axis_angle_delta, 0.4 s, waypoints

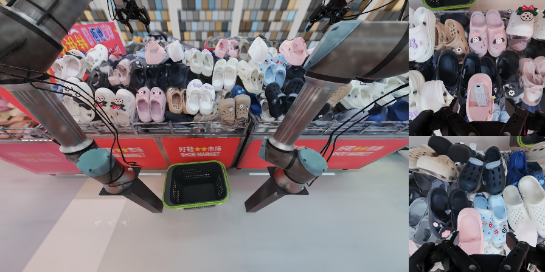R 600 -617 1329, 42 5 -91, -1 100 5, 88. L 614 359 1322, 42 0 -91, -1 100 0, 88. Camera -263 0 1399, 68 0 -73, 0 -100 0

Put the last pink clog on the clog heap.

right position: 0.0 0.0 0.0
left position: -0.3 0.0 0.0; rotation: 0.65 0.65 0.38 0.2; gripper: 8.8
